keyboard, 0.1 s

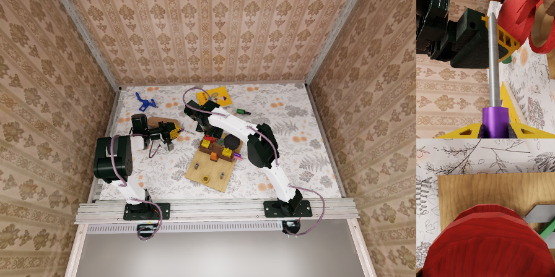R -9 858 520, 11 95 28, 93 1 -37, 68. L -160 823 511, 94 16 29, -9 97 -24, 14. Camera 958, -2 87 49, 100 3 0

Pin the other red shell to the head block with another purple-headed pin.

R> d1 x40 L> x14
